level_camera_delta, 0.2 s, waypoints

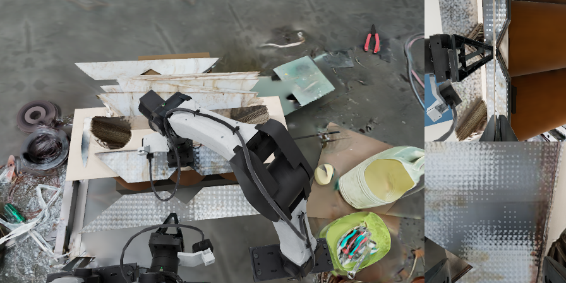R -50 697 255, 1 100 0, -11 0 99, 66. L -58 639 69, 7 42 91, 3 91 -42, 2. Camera 724, 5 92 39, 100 -6 0

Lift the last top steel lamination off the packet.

R501504501501499500500 L500500500499500500498
